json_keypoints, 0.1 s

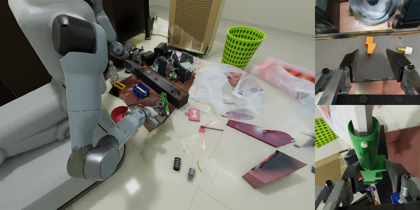R 373 -157 140, 87 22 -44, -48 17 -86, 43. L 542 346 142, 69 -2 -73, -4 -100 -1, 45. Camera -97 -660 893, 43 53 -74, 77 -63 0
{"right": {"points": [268.4, -183.3, 192.6, 387.8, -162.2, 166.5, 357.7, -151.5, 112.6]}, "left": {"points": [460.1, 348.0, 229.4, 541.2, 313.4, 141.7, 543.5, 378.5, 142.4]}}

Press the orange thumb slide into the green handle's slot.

{"right": {"points": [268.4, -183.4, 192.5, 377.5, -158.5, 148.0, 367.9, -155.1, 130.8]}, "left": {"points": [463.2, 350.2, 221.8, 543.3, 320.5, 134.0, 546.4, 370.6, 134.1]}}
